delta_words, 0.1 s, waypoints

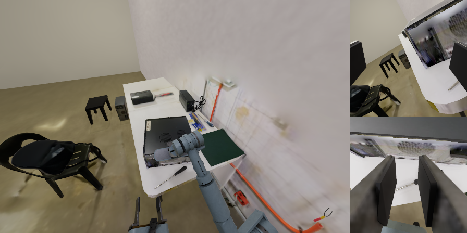R -23 574 376, -10 87 48, 97 -1 22, 21. L -119 637 181, -22 0 98, 85 50 19, 88. Base. Head 0 38. Camera 808, 0 63 78, 100 0 0

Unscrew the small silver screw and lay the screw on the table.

R right 0 tipnear 1 cw 1 close 1 L right 0 tipnear 1 B528511492
